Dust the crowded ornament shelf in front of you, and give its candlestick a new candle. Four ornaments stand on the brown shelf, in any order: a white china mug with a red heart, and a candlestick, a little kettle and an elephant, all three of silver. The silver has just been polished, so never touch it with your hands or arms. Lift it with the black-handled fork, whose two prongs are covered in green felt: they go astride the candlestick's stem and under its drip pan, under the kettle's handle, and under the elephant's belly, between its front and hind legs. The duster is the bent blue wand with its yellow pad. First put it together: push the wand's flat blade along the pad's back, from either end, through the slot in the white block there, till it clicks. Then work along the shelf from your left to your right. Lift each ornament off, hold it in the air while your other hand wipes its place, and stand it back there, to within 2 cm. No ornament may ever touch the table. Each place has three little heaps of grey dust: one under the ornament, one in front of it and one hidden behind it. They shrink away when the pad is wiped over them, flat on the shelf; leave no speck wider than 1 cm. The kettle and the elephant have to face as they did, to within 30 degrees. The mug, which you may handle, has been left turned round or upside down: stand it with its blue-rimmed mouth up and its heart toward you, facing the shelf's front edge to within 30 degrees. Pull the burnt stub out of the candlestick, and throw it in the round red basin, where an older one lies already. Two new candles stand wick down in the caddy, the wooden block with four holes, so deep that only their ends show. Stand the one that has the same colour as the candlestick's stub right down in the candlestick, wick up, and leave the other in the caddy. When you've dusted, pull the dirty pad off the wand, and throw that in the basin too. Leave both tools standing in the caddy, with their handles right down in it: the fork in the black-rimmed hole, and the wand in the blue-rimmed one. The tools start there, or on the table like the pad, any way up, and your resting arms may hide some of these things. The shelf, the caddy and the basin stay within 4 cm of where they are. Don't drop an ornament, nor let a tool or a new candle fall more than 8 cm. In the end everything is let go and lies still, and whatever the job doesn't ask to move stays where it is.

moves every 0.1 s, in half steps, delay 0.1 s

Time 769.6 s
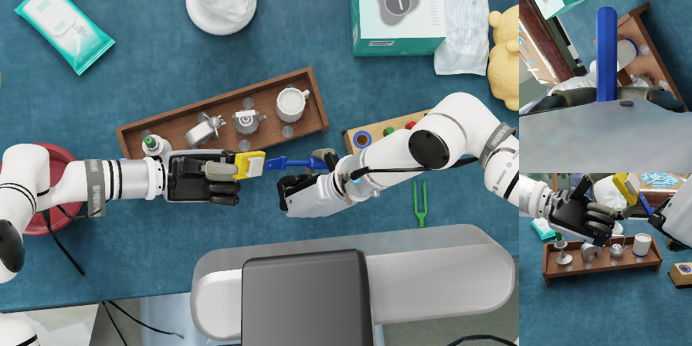C581 R520720289493563577465571439014e587630253 L495702283578438491562575523055e426646251

R486494499
R486490497
R486490497
R488490499498496500492
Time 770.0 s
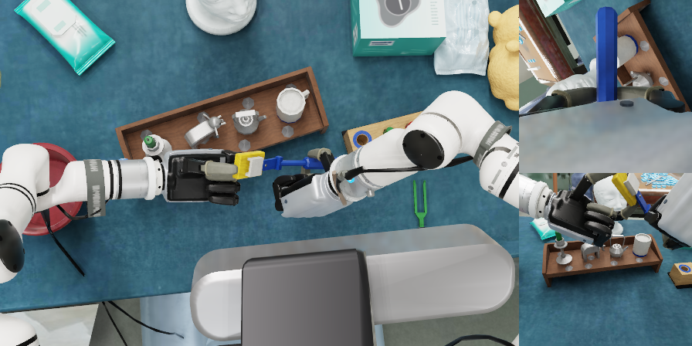C581 R518719289493563577465571439014e586630254 L495702283578438491562575523055e426646251

R492490499496494500492
R492488495500502500492
R493488491506510501492
R490488495502502500492
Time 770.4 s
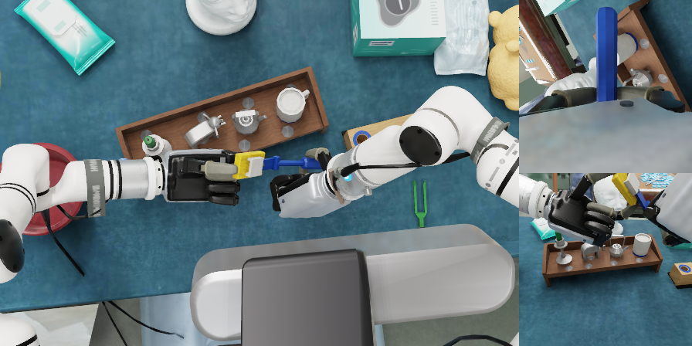C581 R517716288495563577464571440014e585629254 L495702283578438491562575523055e426646251

R494490499496492498492
R490488497496496498492
R487486493502502500492
R486488495
